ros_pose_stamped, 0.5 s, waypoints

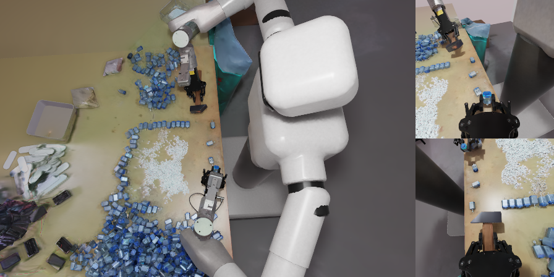R 242 -241 63, -15 62 -77, 97 -6 -23, 24. L 195 72 59, -25 -85 -46, -95 30 -2, 18. Camera 239 270 1080, -2 -31 -95, -100 8 0
right_pose: {position: {x: 0.2418, y: -0.2407, z: 0.0630}, orientation: {x: -0.712, y: -0.616, z: -0.155, w: 0.298}}
right_gripper: {position: 0.0242}
left_pose: {position: {x: 0.1948, y: 0.0720, z: 0.0594}, orientation: {x: 0.502, y: -0.693, z: 0.314, w: 0.411}}
left_gripper: {position: 0.0185}

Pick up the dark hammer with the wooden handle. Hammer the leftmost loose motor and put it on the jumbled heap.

right_pose: {position: {x: 0.2158, y: -0.1471, z: 0.0992}, orientation: {x: -0.763, y: -0.420, z: -0.014, w: 0.492}}
right_gripper: {position: 0.0082}
left_pose: {position: {x: 0.1870, y: 0.0713, z: 0.0498}, orientation: {x: 0.670, y: -0.468, z: 0.473, w: 0.329}}
left_gripper: {position: 0.0045}
